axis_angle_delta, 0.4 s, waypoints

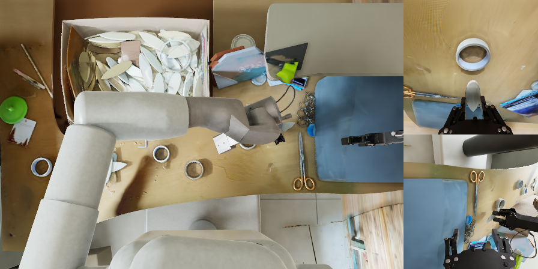R 285 -387 126, 1 58 -81, -4 81 58, 68. L 335 -210 49, 12 -34 -93, 94 33 0, 28. Camera 152 1 988, 17 0 -98, 0 -100 0

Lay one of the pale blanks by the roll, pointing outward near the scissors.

right gripper: 7.0
left position: 0.0 -0.4 -1.0; rotation: -0.17 -0.18 -0.97 1.3; gripper: 1.6
